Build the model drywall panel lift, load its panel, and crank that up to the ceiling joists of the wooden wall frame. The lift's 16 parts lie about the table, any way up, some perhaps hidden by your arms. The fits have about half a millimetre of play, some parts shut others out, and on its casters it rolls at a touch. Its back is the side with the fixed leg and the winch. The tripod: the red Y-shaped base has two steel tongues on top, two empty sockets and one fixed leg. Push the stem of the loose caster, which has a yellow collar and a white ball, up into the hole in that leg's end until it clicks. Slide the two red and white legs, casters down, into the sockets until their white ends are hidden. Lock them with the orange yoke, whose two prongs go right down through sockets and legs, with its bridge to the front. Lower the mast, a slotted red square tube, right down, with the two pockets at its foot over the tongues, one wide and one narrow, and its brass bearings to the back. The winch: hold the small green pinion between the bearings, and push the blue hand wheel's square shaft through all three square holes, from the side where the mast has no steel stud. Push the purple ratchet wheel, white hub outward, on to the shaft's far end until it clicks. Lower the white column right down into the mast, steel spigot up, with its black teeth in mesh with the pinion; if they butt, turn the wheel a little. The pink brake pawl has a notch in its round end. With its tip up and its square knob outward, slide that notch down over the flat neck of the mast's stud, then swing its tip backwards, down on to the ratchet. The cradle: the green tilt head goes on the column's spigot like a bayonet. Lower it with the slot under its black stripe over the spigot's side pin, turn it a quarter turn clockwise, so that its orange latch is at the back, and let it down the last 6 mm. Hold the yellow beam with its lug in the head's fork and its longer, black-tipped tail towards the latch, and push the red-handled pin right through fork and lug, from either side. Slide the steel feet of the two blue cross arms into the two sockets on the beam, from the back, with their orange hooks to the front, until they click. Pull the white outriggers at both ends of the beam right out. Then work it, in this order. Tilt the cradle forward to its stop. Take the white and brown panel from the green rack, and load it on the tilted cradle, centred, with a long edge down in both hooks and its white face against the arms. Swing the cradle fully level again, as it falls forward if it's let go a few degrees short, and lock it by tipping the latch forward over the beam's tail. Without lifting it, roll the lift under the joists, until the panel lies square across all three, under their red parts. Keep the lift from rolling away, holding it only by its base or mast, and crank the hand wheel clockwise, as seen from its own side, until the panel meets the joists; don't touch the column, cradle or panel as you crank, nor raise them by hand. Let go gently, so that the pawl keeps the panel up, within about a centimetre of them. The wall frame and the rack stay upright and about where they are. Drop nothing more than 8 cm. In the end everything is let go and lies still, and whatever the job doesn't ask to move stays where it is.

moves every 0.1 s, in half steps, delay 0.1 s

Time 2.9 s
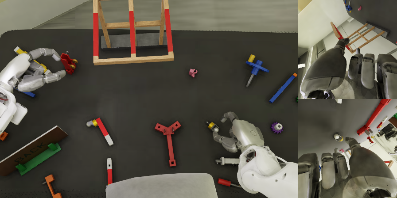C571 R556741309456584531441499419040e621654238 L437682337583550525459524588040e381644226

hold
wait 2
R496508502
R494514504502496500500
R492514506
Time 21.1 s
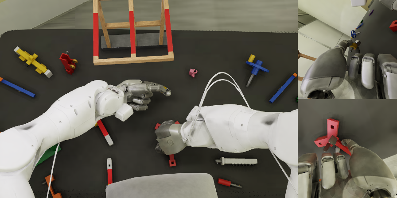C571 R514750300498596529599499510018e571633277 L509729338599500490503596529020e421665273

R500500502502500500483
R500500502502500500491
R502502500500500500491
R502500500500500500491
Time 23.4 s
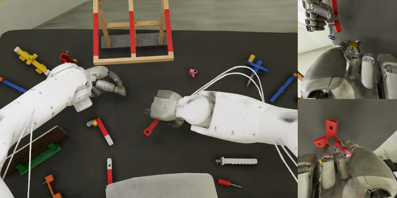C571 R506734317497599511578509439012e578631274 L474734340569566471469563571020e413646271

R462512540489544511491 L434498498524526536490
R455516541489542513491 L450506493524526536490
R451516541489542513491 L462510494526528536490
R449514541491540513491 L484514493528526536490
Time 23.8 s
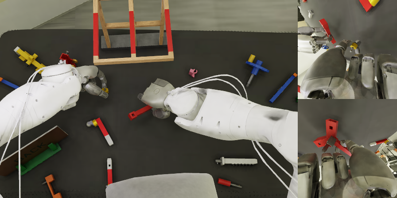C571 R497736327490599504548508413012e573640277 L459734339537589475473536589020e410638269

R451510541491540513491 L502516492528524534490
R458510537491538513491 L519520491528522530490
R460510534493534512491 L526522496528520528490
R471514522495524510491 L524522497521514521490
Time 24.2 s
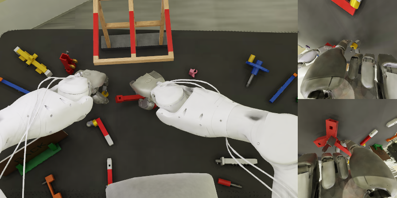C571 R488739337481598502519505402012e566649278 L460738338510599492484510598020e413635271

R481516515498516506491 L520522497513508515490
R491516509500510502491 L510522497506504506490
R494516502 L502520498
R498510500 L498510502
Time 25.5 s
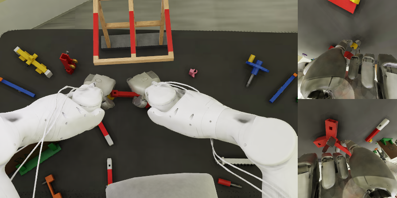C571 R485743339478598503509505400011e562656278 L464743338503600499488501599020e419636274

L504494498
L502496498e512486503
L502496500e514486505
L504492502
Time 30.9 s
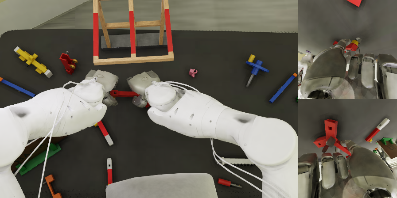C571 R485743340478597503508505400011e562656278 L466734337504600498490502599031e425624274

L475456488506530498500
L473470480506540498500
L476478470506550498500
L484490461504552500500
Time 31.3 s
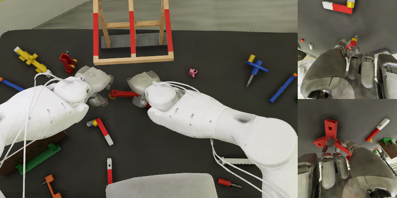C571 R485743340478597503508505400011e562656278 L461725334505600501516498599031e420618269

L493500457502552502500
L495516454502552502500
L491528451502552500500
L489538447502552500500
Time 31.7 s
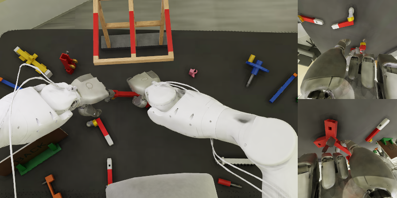C571 R485743340478597503508505400011e562656278 L460727324505600501554497584031e417617267

L489544449504552502500
L495546450503550510500
L501546448505548514500
L504526472504528508500
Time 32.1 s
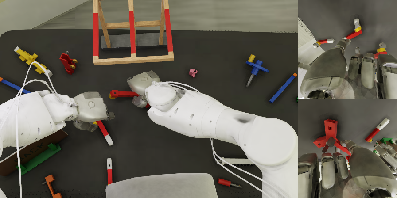C571 R485743340478597503508505400011e562656278 L458737313500600502582499557031e419621270

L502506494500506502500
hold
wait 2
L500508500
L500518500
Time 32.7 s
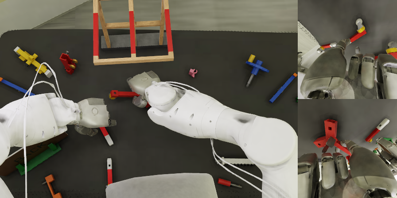C571 R485743340478597503508505400011e562656278 L458739311498600503586500551031e421622271

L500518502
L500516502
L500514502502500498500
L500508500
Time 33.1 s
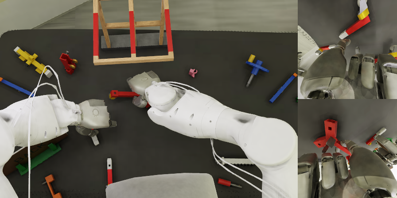C571 R485743340478598503508505400011e562656278 L458743311498600503586500551031e422625273

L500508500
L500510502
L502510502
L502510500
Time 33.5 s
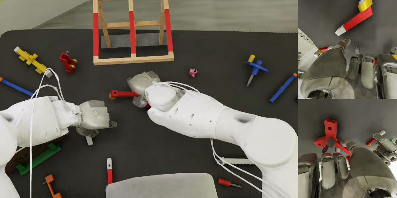C571 R485743340478598503508505400011e562656278 L458745311499600503586499551031e422627273

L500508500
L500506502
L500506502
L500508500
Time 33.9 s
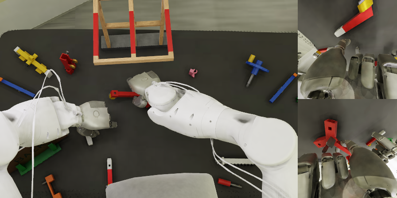C571 R485743339478598503508505400011e562656278 L458746311499600503586499551031e422628274

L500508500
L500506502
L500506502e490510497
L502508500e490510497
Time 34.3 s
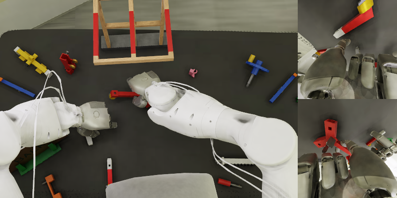C571 R485743339478598503508505400011e562656278 L458748311499600504586499551031e423629274

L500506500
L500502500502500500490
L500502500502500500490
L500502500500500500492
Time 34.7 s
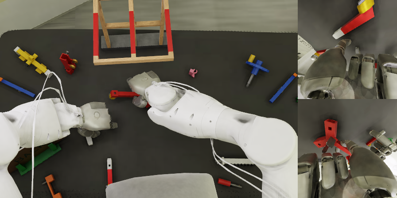C571 R485743339478598503508505400011e562656278 L458749311499600504586499551029e421631274

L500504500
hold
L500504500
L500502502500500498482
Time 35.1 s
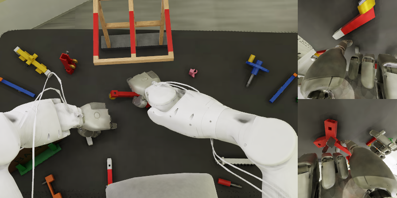C571 R485743339478598503508505400011e562656278 L458750311499600504586499551020e422631274

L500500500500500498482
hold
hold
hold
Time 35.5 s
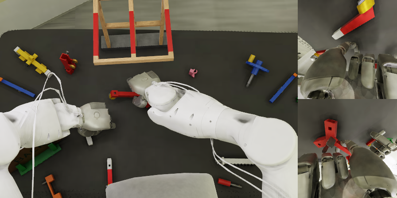C571 R485743339478598503508505400011e562656278 L458750311500600504586498551000e421631274

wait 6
L500480500502500502515
L500460498502500502515
L496456498508496504519
L490462495513492509512
L483474491521488515508
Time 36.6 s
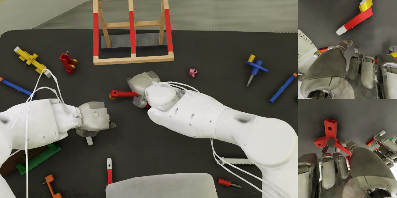C571 R485743339478598503508505400011e562656278 L458743311497600507586499552017e421625272

L477482485527486522500
L473490482529484524505
L471496484529482524500
L473502486529482524500
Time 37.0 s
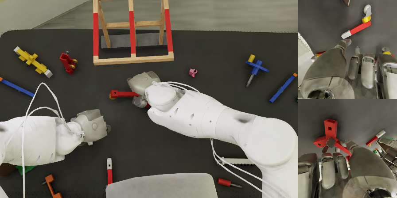C571 R485743339478598503508505400011e562656278 L453739307480595524579501561026e422616269

L474504492531482524500
L488502497517490513500e482516499
Le472510492
hold
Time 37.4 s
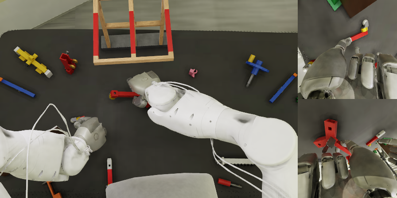C571 R485743339478598503508505400011e562656278 L448740306463585538572500570028e422617270

hold
hold
L496508504
L494514506
L494516506e460528492
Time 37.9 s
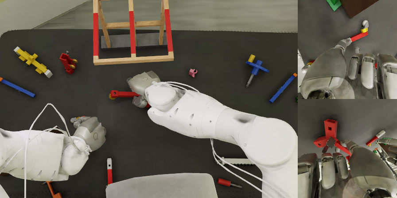C571 R485743339478598503508505400011e562656278 L447740306463585538572500570028e421618269

L494514508502500498500e449532485
L494512506
L498508504
L498506504e467520486
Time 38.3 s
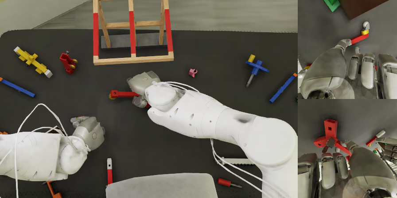C571 R485743339478598503508505400011e562656278 L446744307463585538572499570028e414623268

L496508504e457526481
L492510504
L496508504
L498508504e477520487
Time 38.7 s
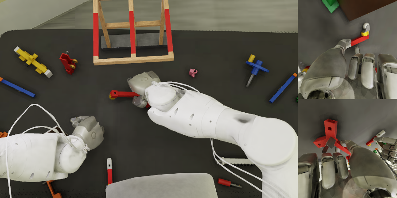C571 R485743339478598503508505400011e562656278 L445745308463585539572499570028e409627266

L498506504e471522484
L496506502
L498506502
L498506504
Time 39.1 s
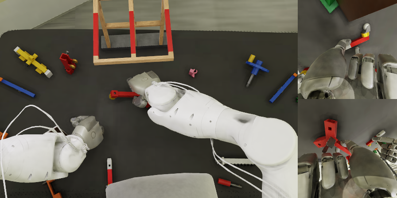C571 R485743339478598503508505400011e562656278 L445747309463585538572499570028e406630264

L498506504e481516489
L498506504e477518485
L496506504
L498504502
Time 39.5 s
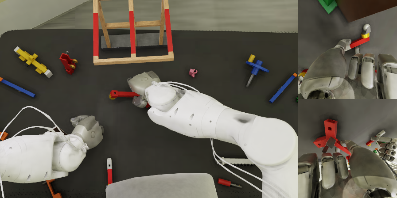C571 R485743339478598503508505400011e562656278 L444748309463585539572499570028e404633263

L500502500500500498493
L500502500500500498493
L500502502500500500494
L500504502e490512493
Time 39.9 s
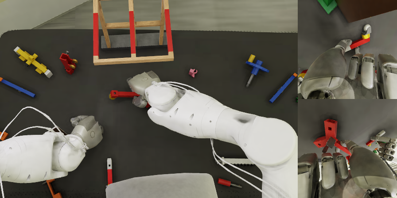C571 R485743339478598503508505400011e562656278 L444749309464585539572499570024e403634263

L500504500e489514491
L498504500
L500502500500500500482
L500502500500500500482
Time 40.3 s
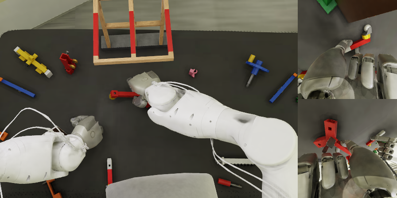C571 R485743339478598503508505400011e562656278 L444750309464585538572499570017e402635262

L500500500500500500489
L500500500500500500489
L500500502502500500489
hold
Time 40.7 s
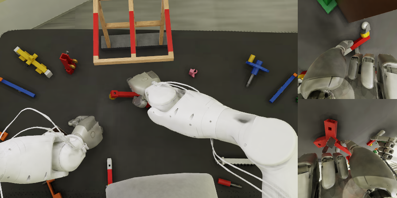C571 R485743339478598503508505400011e562656278 L444750309464585539572499570014e402635262

hold
hold
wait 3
R504494502498500502492 L502478504500498500490
R510490503 L506456508500494500490
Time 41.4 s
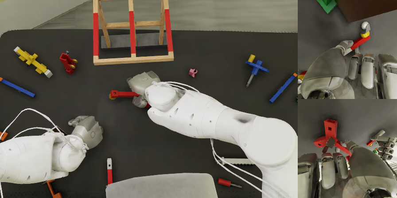C571 R485743339478598503508505400011e562656278 L444750310464585539572498570014e402636262

R525476510498500506492 L508458527500486498490
R537464514496500508492 L510470541502480498490
R545456519496500508492 L511490553504478498490
R547454517495500510492 L510506561504476496490e511534519
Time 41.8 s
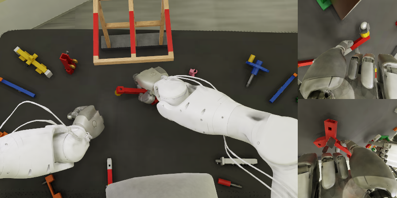C571 R490739341475597500508502400011e568653278 L445742315461585536564498577014e402632261

R539464516498502508492 L509522549504482496490e509544517
R527474512498500504492 L506532536504488496490
R514486505 L505520518502494496490
R504494502 L502506502
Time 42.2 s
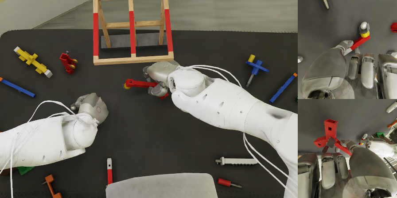C571 R498731344470595497509499400011e576649277 L447746326458585533553493585014e405640265

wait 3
L500502500
L500506500
L500508500
L502508500
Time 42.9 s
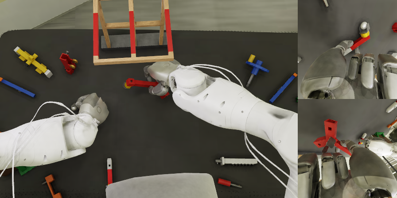C571 R498730344470595497509499400011e576649276 L447747326458585533552493585014e405641266

L502506500e489520491
L500506500e485522489
L496506500
hold
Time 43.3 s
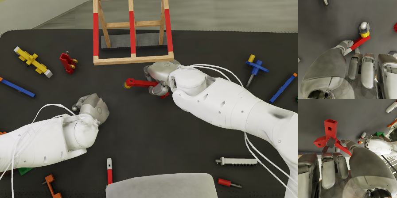C571 R498730344470595497509499400011e576649276 L447748326459585533552492585014e404644265

hold
hold
L500500498500502502517
L500500500500502500517
L500500500500500500512
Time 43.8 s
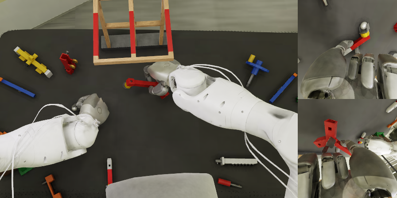C571 R498730344469595497509499400011e576649276 L447748326458585533553493585019e404644265

hold
hold
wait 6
L508480493498502498500
L517460487496502496500
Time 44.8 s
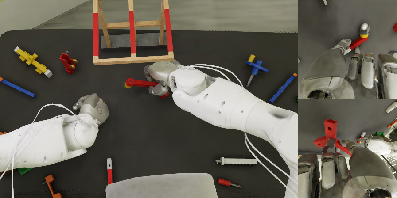C571 R498730344469595497509499400011e576649276 L448748326459585533553493584026e404643264

L510462495489506487500
L502470500479512481500
L489478509472518474500
L483486517468520468500
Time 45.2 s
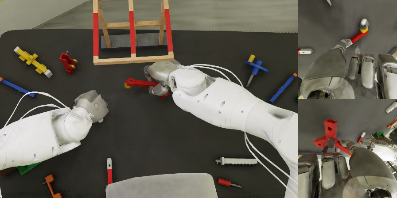C571 R498730344469595497509499400011e576649276 L449741325471593524559497581026e400639261

L479488519466520466500
L481490517464522466500
L489496509481512481500
hold
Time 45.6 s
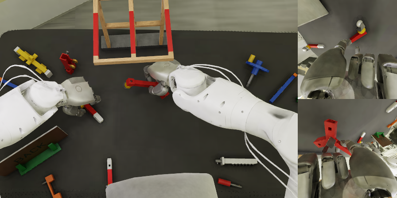C571 R498730344469595497509499400011e576649276 L446738328496600503569501572026e400640261

hold
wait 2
L502508502496500504500
L502516502490500507500
L502516502490500507500
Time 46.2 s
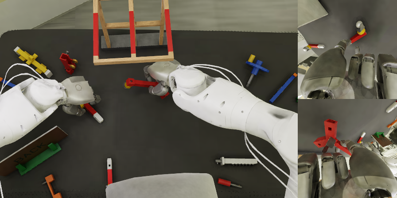C571 R498730344469595497509499400011e576649276 L446740329495600500570503571026e402641262

L502514502490500507500
L502512502492500506500
L502510500496500504500
L500510500496500504500
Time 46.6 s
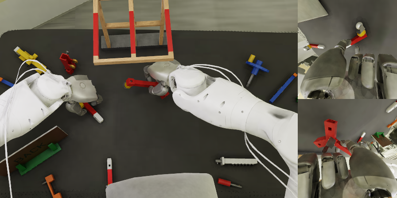C571 R498730344469595497509499400011e576649276 L446743329491599493570511571026e406642266

L500512500494500504500
L502510500494500504500
L502508500
L500508500498500504500
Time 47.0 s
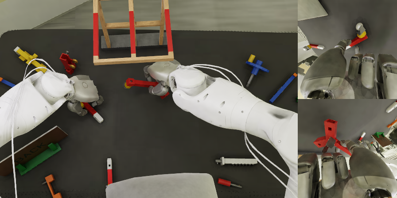C571 R498730344469595497509499400011e576649276 L446745329488599490569516570026e408643268

L500506500e515494511
L500506500e513494509
L498506502
L498506500498500500500
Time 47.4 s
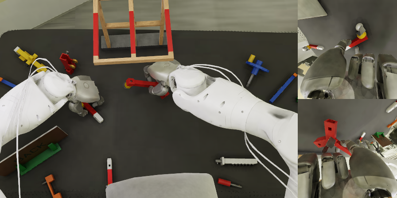C571 R498730344469595497509499400011e576649276 L446746329487598489569517570026e410643269

L500508500
L500508500
L500506498
L500504500498500502495
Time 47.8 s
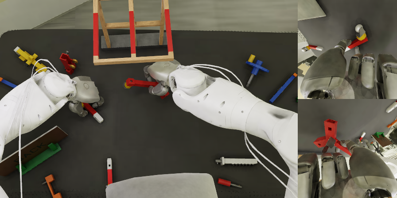C571 R498730344469595497509499400011e576649276 L446748329487598488569518570026e411644270

L500502500498500502495
L500502500500500500495
L500504500
L500506500
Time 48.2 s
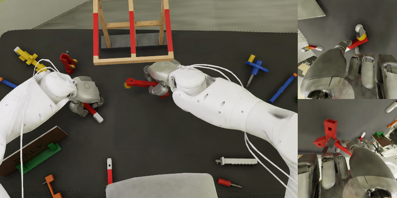C571 R498730344469595497509499400011e576649276 L446748329486598487569519570021e411644270

L500506500
L500502500500500500481
L500500500500500500481
L500500502500500500489
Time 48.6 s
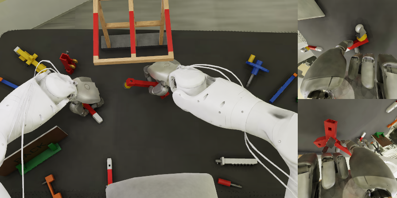C571 R498730344469595497509499400011e576649276 L446749329486598487569519570014e411645270

L500500502500500500489
L500500500500500500489
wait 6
R500500492502498502492 L500474502504504500490
R503502484506496504492 L502448502506508498490
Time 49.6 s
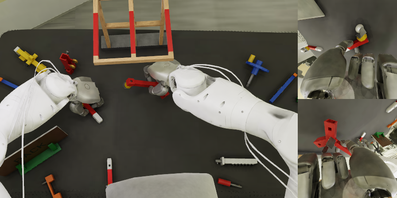C571 R498730343469595497509500400011e577649276 L446748329486598488569519570014e411644270

R510498463515492511492 L508444500516516495490
R516494443521488515492 L514450499522524493490
R524484431527484524492 L533452492525524487490
R523474419532478530492 L549454483527524484490
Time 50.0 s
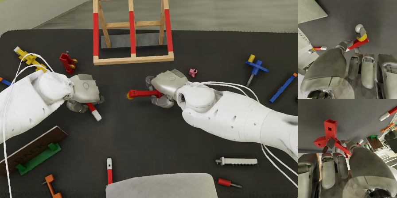C571 R500729333459591506516514402011e586648273 L449737329490599503579506561014e406637266

R513476415528476532492 L559456488523522479490
R501480414526474536492 L566456496519520477490e498484494
R487494411524470536492 L567458512519522481490e513486509
R478508408520468535492 L567458524519526485490
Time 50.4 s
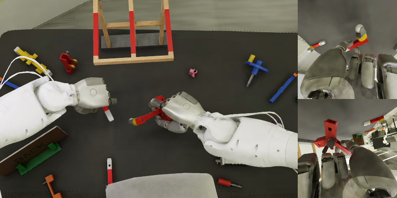C571 R501724317438577515526538411011e599651266 L461728327505598518587486548014e403634262

R471510416522474535492 L575464515521530485490
R471510424526482534492e502584474 L582470503523534485490
R474498436528488532492e518606443 L589476483521534485490
R485490451530496530492 L596482466521532485490
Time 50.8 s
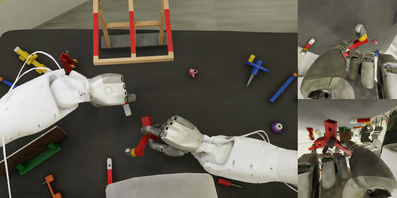C571 R495724297415552513528565429011e600667261 L480719329525591532593468520014e408634267

R493496476515500515492 L555492477510516493490
R500506494 L510498495
hold
hold
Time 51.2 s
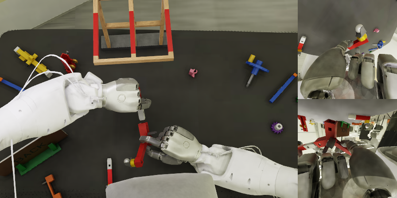C571 R493724293411542517522574436011e602679252 L489718326533588535592463508014e410634268

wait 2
L498502500503502490490
L496506502503504480490
L496506502503502488490
hold
